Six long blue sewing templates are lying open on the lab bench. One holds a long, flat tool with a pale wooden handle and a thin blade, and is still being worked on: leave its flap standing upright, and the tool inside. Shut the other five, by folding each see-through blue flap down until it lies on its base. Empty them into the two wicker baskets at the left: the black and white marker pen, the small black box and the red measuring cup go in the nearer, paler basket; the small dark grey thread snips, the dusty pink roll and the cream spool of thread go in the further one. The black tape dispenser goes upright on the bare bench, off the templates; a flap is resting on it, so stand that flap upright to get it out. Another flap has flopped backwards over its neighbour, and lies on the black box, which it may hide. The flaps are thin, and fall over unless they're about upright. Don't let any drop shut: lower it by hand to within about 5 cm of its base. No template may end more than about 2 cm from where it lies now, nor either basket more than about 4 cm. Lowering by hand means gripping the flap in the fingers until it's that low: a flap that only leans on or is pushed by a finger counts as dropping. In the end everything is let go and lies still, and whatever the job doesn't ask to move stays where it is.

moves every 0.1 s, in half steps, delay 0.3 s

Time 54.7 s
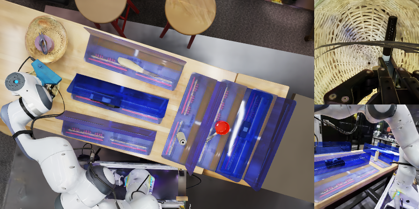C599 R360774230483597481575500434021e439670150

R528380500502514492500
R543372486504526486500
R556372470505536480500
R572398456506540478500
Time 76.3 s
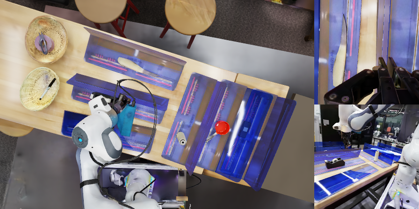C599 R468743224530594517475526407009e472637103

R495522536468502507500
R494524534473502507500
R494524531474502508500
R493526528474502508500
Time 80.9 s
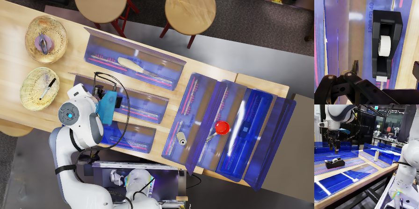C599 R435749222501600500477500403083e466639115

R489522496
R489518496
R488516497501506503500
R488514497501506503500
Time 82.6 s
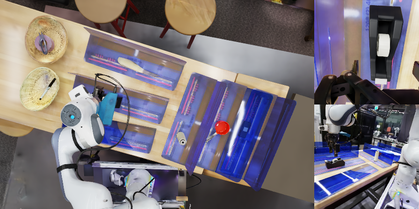C599 R433755221500600501474501403083e466640117

R500546500
R500532500
R500526500
R500522500
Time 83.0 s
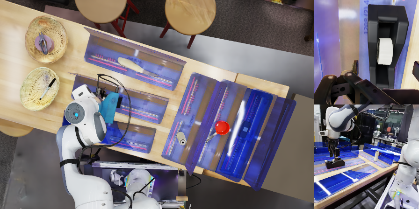C599 R433763221500600500473500404083e465641120

R500520500
R501522498
R501522498
R501522498
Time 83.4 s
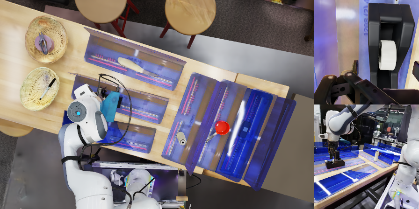C599 R433767221500600500473500404083e464642122

R503520499
R503514499
R503508499
hold
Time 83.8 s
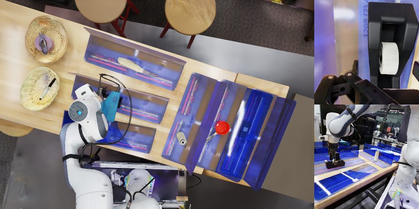C599 R433770221500600500473500404083e464642123

hold
hold
R503500499500498500460
R502500501500498500460
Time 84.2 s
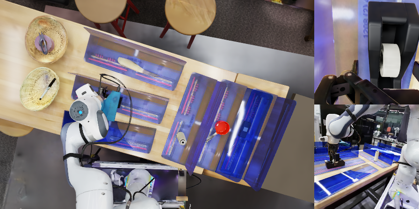C599 R433771221500600500473500404083e463642124

R502500501500498500460
R502500501500498500460
R502500501500498500460
R503500499500498500460
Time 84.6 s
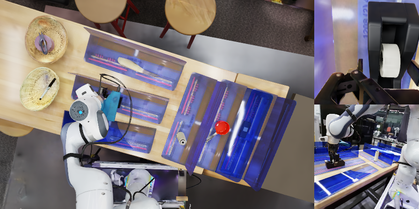C599 R433771220500600500473500404061e463642124

R503500499500498500460
R503500499500498500460
hold
hold
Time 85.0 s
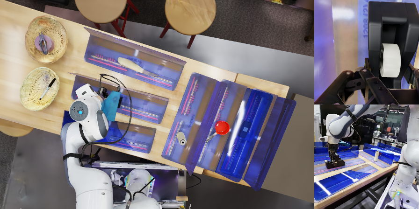C599 R433771221500600500473500404052e463642124

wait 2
R500470500
R500440500
R484402495
R467366493
R438352487
R416354482
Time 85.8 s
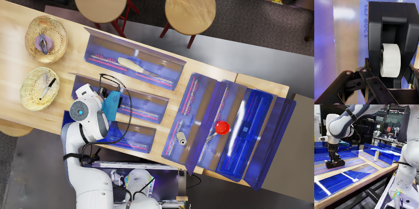C599 R432767221500600500475500403052e464642122

R402392478500508500490
R395428474498508499490
R394456476498508499490
R425470482497508498490
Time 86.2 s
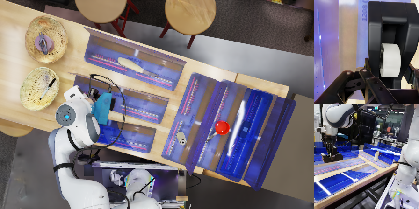C599 R423752219499600501477501403052e464640117

R425474489497510498490
R423476493497510498490
R409478494497510498490
R421478496498508496490
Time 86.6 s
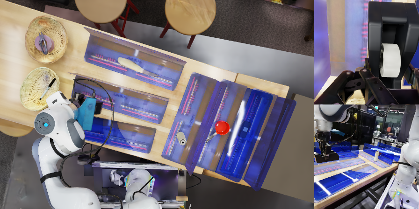C599 R410750215499600501477501403052e462640116

R418478494498508496490
R415478495498508496490
R406476494499508495490
R425476498500508496490
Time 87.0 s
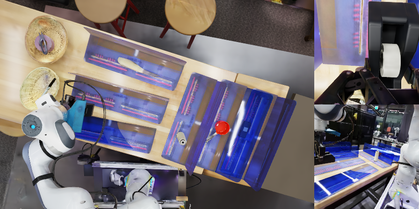C599 R399750213498600500476500403052e459641118

R420476498500508496490
R417478496499508495490
R409476494499508495490
R423478497499508495490
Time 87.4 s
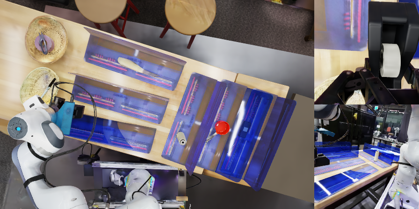C599 R387749211497600500476500403052e456642120

R419478497499508495490
R416478498500508493490
R406478494501508494490
R423478497501508494490
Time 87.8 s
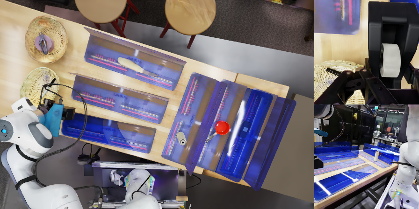C599 R375749209497600500475499403052e452645124

R420480495500508496490
R417480496499508495490
R406478494501508494490
R423478497501508494490
